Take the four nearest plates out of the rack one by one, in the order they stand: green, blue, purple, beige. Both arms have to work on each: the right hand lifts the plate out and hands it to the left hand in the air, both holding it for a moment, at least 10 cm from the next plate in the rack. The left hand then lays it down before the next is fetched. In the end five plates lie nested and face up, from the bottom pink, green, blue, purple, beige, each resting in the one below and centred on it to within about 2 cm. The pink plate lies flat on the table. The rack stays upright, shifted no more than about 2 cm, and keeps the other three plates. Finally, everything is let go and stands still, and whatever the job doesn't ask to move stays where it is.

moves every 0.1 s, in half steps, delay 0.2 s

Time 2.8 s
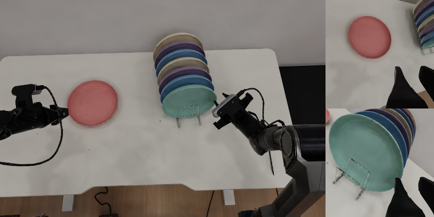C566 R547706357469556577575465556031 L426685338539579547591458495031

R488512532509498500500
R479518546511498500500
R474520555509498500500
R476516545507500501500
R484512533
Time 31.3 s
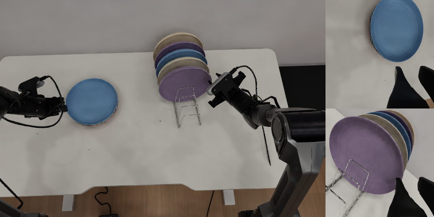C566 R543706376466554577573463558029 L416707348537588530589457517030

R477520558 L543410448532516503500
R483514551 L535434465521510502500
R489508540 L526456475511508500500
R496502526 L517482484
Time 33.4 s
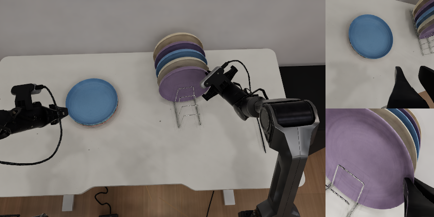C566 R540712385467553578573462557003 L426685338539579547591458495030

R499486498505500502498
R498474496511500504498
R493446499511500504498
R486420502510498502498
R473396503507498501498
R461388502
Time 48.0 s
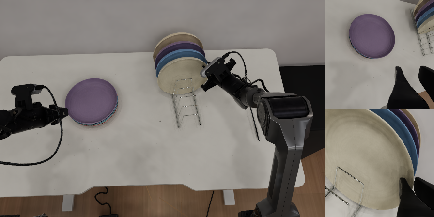C566 R539714395463553576576470558010 L426685338539579547591458496030

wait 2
R500486500504498500498
R499472498510498502498
R491444500510500502498
R483416501510498502498
R469390505508500503498
R456380504
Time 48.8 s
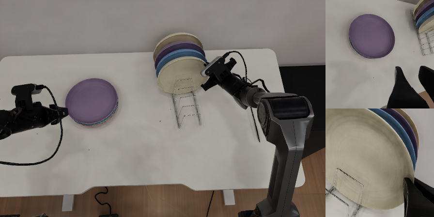C566 R539711395463552577576469557003 L426685338539579547591458496030

R434374505
R420368507
R395386480495504502498
R379408453484508503498
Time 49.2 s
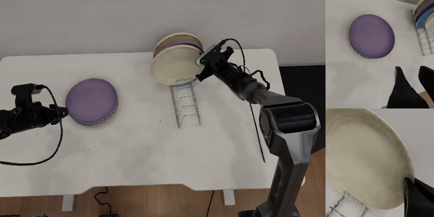C566 R531695396464551578577469556003 L426685338539579547591458496030

R373446420466516502498
R377470403454522505498
R384492391443524505498
R388504385437524506498
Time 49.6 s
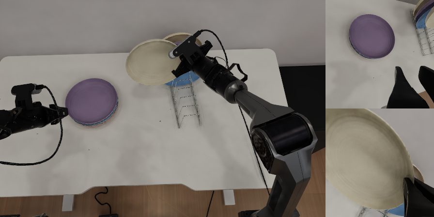C566 R509684386469564571579476556003 L426685338539579547591458496030

R389514383431520506498
R389522381425516504498
R400532391427512504498
R411536397431508502498
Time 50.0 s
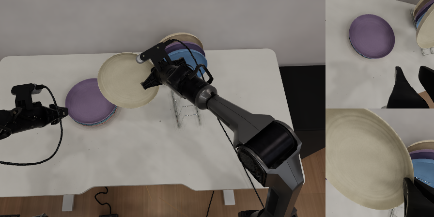C566 R492686369475583550586495551003 L426685338539579547591458496030

R437526425448504501498
R458516449463502501498
R481504476481500502498
R492496491492500501498
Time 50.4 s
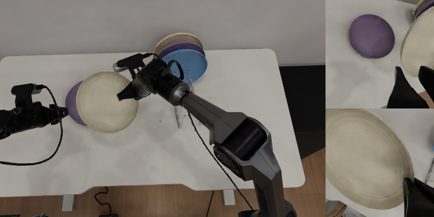C566 R477692353476595519588513546003 L426685338539579547591458496030

R497492499
R499490503
R499490503
R499492503
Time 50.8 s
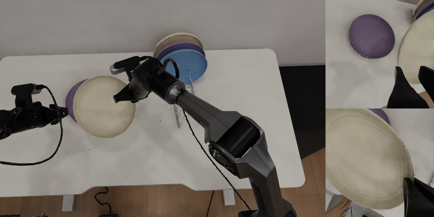C566 R476693351476596513588516544003 L426685338539579547591458496030

R499494503
R501494502
R501496502
R501496502
hold
L502512505498502501500
L507524512
L513540520496504500500
L518552527494504501500
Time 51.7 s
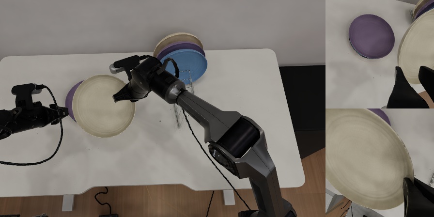C566 R476692351476596513588516544003 L426686338539579547591458495030

L518556531
L516552532
L512540527
L509530520
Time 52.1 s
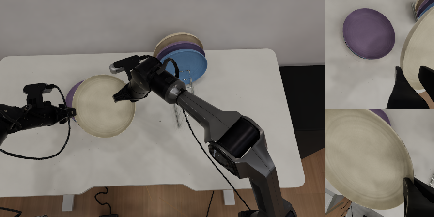C566 R476692351476596513588516544003 L430693341541581543590458494030

L503520512
L499514507
L497512503
L496510502
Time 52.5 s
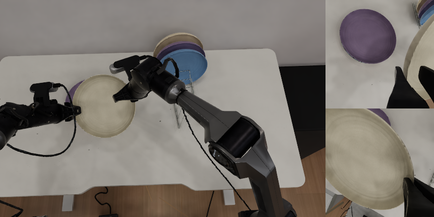C566 R476692351476596513588516544003 L431696344541581543590458494030

L496510502
L498508501
L497506499
L499504498
